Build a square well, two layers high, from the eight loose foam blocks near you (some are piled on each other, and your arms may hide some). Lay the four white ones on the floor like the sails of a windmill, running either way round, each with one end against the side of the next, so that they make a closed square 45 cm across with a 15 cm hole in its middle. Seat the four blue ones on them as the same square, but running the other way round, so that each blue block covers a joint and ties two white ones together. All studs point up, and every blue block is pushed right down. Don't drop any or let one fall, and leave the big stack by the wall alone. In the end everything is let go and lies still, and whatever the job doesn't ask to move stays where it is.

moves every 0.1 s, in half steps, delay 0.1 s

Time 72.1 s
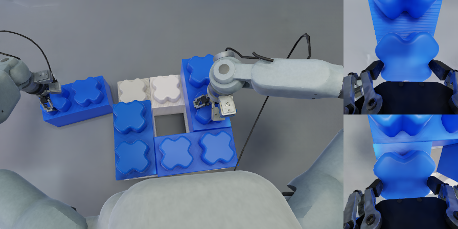C576 R540722312499600500401499485093e621612293 L371761329500600499527499404101e384632258

R502522500
R500514500
R500508498
R502506498
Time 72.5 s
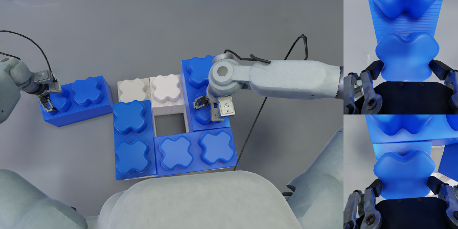C576 R540725312500600501401500485093e621613293 L371761329500600499527499404101e384632258

R502506498
R502506498
R502504498
R502504500
R502504500
R502504498500500500514 L500500500502500500460
R502502498500500500510 L500502500502500500460
R502502498500500500508 L500502498500500500468
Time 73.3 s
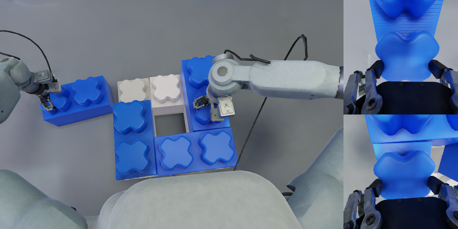C576 R540725312499600501401499485095e621613293 L371761329500600500528500404092e384632258

L500500496498500500469
R500486498 L500500496500500500469
R500470500
R500448502 L500482500
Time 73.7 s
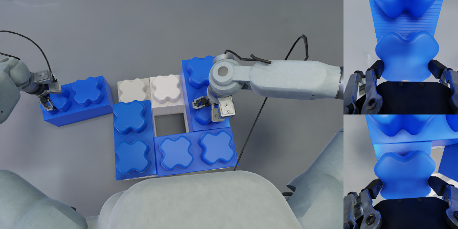C576 R541724311500600500401500486101e621612293 L372761329500600500527500404091e383631257

R500436504 L500464502
R498430498 L501422506500502500490
R499428492 L503390508
R506448458502506500500 L508366517502506498490
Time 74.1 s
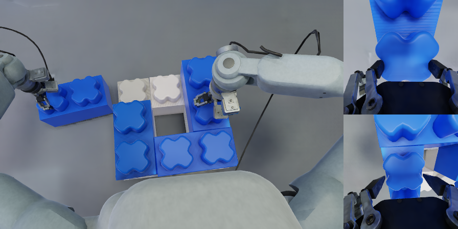C576 R541712310500600500401500486101e623607290 L371752328500600499527499404091e381627254

R513470429502512500500e523472470 L514356520502512498490
R516484409498512500500e523476470 L518352524504514498490e484464462
R517486413498510498500 L517352526504512498490e487470467
R513490437500506498500 L529364527504510498490
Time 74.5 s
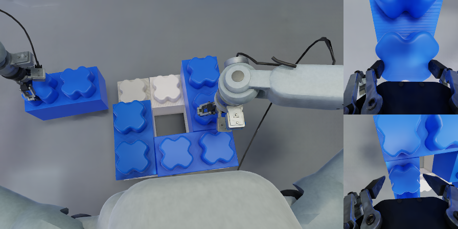C576 R543706298500600500400500495101e627603285 L373724330500600498520498402091e378617247

R509494455500504500500 L535374528504510498490
R504496478 L572412528504506498490
R503498490e494474497 L599446530
Re490470501 L634478528
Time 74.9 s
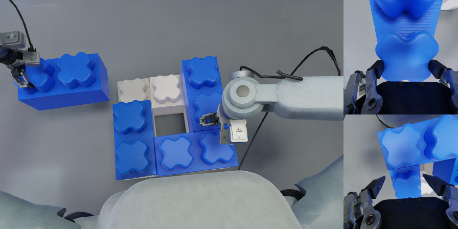C576 R545705290500600500400500498101e630602282 L382704334500600499516499401091e378612247

L644492527
L646502523
L647506519
Re492478501 L645508513e536482560
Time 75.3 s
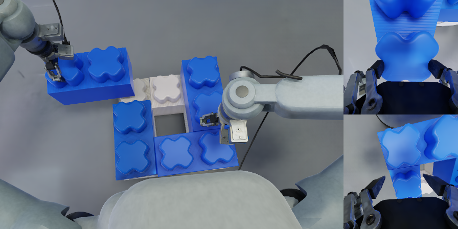C576 R545705290500600500400500498101e629599282 L410703340500600500516500401091e382610256

Re490476501 L648506509e542480563
L639508502
L637510498
L619514492
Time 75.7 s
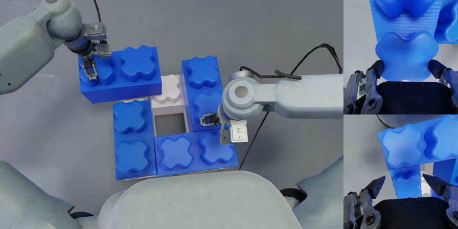C576 R545705290500600500400500498101e628596282 L439705341501600500516500401091e391607268

L593512492
Re492480501 L545506497501502506490
Re490478501 L526506497
L514502497
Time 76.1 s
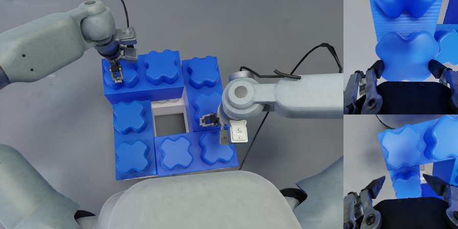C576 R545705290500600500400500498101e627595282 L457708340501600500514500401091e403595278

L504498500
L498496502
hold
L500496502
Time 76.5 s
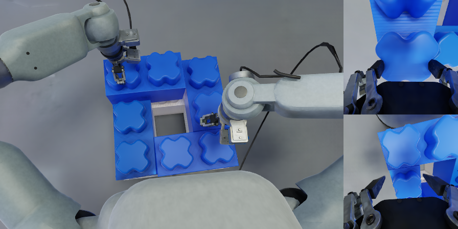C576 R545705290500600500400500498101e627594282 L458709339500600499514499401091e405593279

L500496502
hold
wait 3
L506502497
L511506491
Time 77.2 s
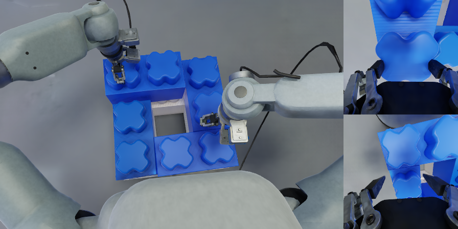C576 R545705290500600500400500498101e627594282 L458708340500600500514500401091e405593278

L509510489500502498490
L507514491
L503518494e521480508
L503522494e529472511
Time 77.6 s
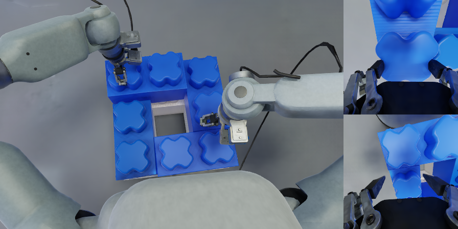C576 R545705290500600500400500498101e627594282 L460710339502600500514500401091e405592279

L492520499
L494520499
L498522500e523488512
L498522500e531482513
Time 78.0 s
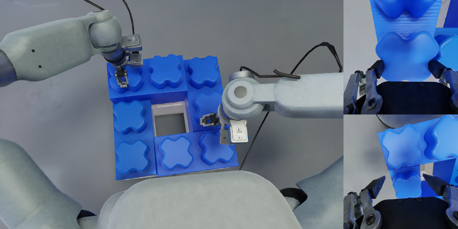C576 R545705290500600500400500498101e627594282 L460713338502600501514500401091e408590280

L494518501
L494518501
L496522502e525490513
L496524500e533484515
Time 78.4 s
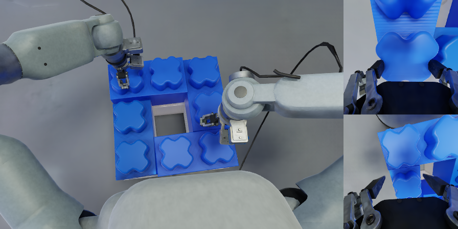C576 R545705290500600500400500498101e627594282 L461717338502600500514500401091e412588282

L492520501
L494520501
L496522502
L496522500e529492513
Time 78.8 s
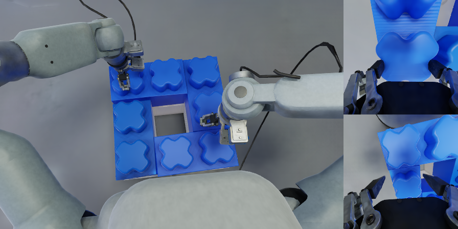C576 R545705290500600500400500498101e627594282 L461721338502600501514500401091e416587284

L496522500e535486514
L492520501
L492514501
L496508502
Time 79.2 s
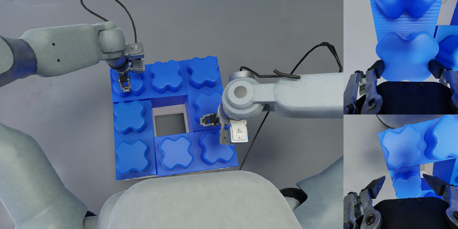C576 R545705290500600500400500498101e627594282 L461724338502600500514500401091e420586286

L496506502
L496506502
L496506500
L496506500
L496506500
L496506500
L496504500500500502514
L498504500500500500511
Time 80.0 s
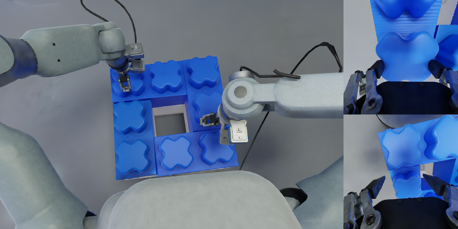C576 R545705290500600500400500498101e627594282 L461725338502600500514500401091e420586286

L498504500500500500509
L498502500e524484504
L498484500e526470499
L496464504
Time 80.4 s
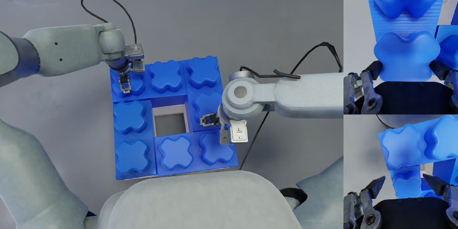C576 R545705290500600500400500498101e627594282 L461726338503600500514499401100e422585287

L500448500
L502440496
L496432498
L490428497
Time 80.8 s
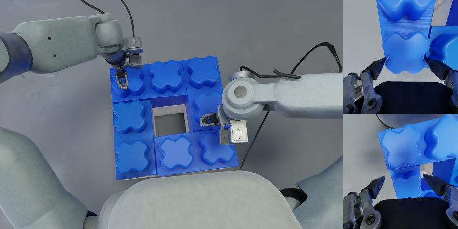C576 R545705290500600500400500498101e627594282 L460716338501600500514500401100e423578284

L468436495e500450464
L448446495500500502500e496454463
L452460493
L470470495
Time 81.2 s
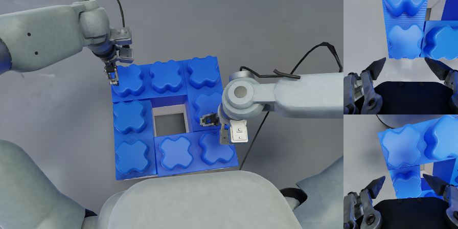C576 R545705290500600500400500498101e627594282 L453703338500600500514500401100e422569276

L490486495
L498496496
L502500496
L502500496
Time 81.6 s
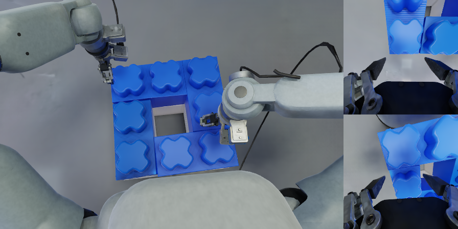C576 R545705290500600500400500498101e627594282 L450700338500600500514500401100e420567274

hold
hold
hold
hold
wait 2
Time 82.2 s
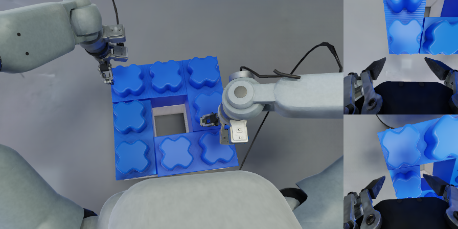C576 R545705290500600500400500498101e627594282 L450700337500600500514500401100e421567274

hold
hold
hold
hold
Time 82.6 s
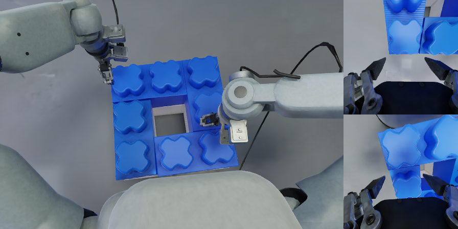C576 R545705290500600500400500498101e627594282 L450700337501600500514500401100e421567274

hold
hold
hold
hold
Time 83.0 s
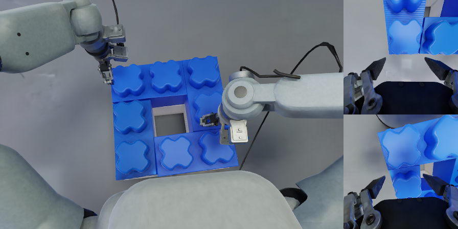C576 R545705290500600500400500498101e627594282 L450700337501600500514500401100e421567274

hold
hold
hold
hold
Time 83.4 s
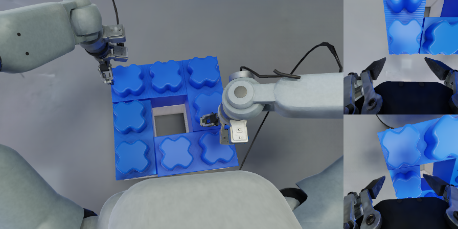C576 R545705290500600500400500498101e627594282 L450700337501600500514500401100e421567274

done
